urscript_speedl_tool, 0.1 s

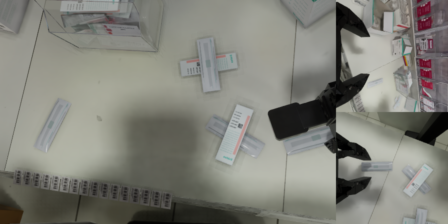R 170 802 169, -2 100 2, -24 -3 97, 51. L -643 672 145, 32 58 75, 92 0 -40, 103. Camera 856, -16 95 25, 99 17 0

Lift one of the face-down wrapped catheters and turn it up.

speedl(in_tool([0.003, -0.003, 0.003, -0.05, 0.03, 0.00]), a=5) # right
rq_move(132) # right
speedl(in_tool([0.000, 0.000, 0.000, 0.00, 0.00, 0.00]), a=5) # left
rq_move(0) # left
